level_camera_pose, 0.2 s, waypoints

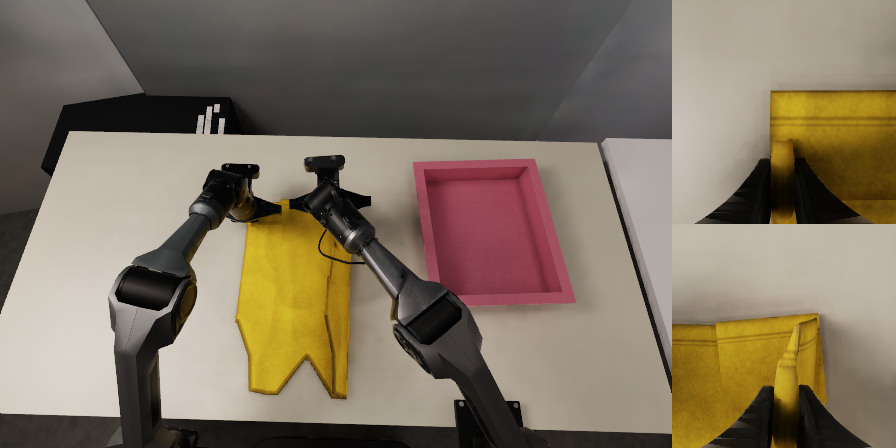R -8 793 429, 4 89 46, 100 -5 1, 12. L -202 871 436, -1 98 21, 100 2 -4, 12. Camera 887, 0 90 43, 100 0 0
R498698357504589546600495501012 L450718359499598521600502496012

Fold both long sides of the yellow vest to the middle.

R498698357504589546600495501045 L450718359499598521600502496000
